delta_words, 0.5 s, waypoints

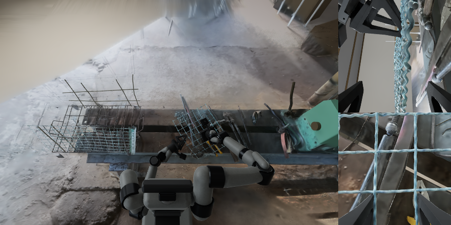R 247 1115 559, -28 81 52, 88 0 47, 44. L 119 1107 508, 79 0 62, 0 100 0, 69. Camera 1231, 1 84 54, 100 -1 0

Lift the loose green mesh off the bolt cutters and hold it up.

R left 12 up 1 near 10 tipaway 0 close 44 L right 0 open 1
